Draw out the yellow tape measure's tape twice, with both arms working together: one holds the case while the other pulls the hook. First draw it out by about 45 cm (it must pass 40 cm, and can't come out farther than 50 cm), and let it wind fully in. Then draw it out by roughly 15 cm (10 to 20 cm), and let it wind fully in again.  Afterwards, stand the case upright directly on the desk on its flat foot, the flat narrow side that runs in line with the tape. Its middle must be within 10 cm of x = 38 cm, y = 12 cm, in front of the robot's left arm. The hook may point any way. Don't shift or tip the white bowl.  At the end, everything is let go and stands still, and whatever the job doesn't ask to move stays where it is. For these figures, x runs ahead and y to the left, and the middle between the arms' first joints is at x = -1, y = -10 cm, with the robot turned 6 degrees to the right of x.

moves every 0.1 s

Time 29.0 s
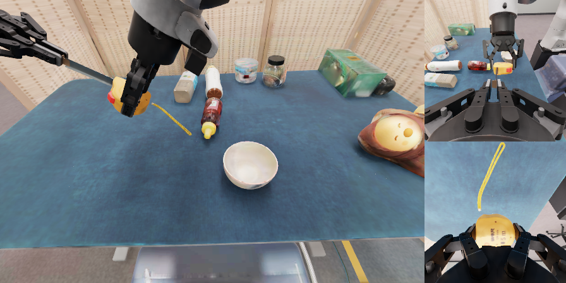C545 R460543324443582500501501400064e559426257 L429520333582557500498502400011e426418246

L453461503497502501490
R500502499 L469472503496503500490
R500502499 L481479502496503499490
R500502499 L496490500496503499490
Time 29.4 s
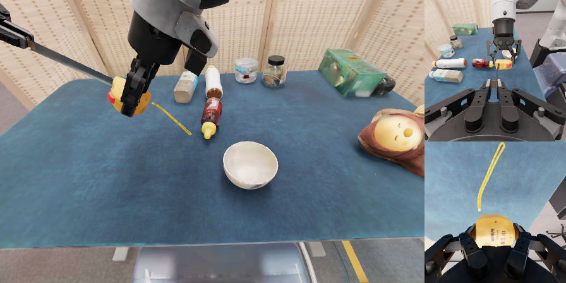C545 R460543324443582500501501400064e559426257 L420514334581558501499503400011e425418246

R500502499 L507497499496503499490
R500502499 L520506497496503499490
L532514497496503499490
L539519497496503499490
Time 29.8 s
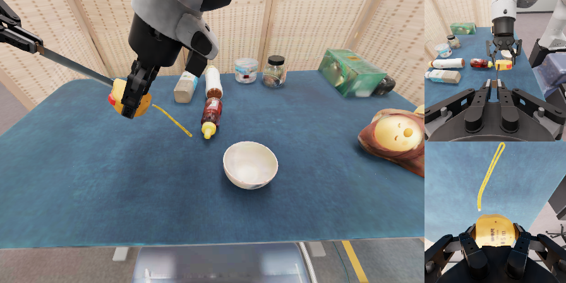C545 R460543324443582499501500400064e559426257 L424517334581558499498502400011e425418247

L544522496497502499490
R499499502 L544522496
R499498502 L542522496
R499498503 L533516497
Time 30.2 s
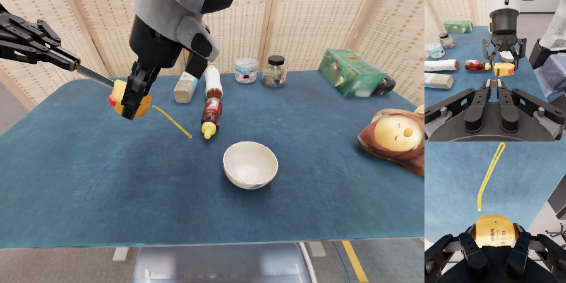C545 R461544324443582499500499400064e559426257 L436525333581558496496499400011e427418248

R499497503 L528513497
R499497503 L524510498
R499497503 L521509499
R499498502 L518508499
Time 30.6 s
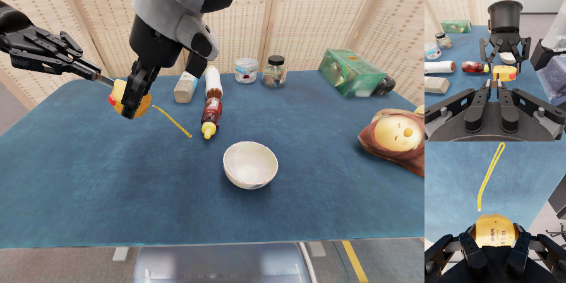C545 R460543324443582499500499400064e559426257 L444529333582558496496499400011e428418249

R499498501 L515507499
L510504499
L508503499
L507503499
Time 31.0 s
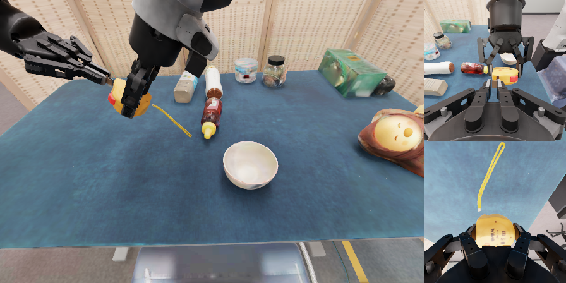C545 R460543324443582499500499400064e559426257 L447531332582557496496499400011e429418249

L508504499
L508504499
L509505500
L506503500
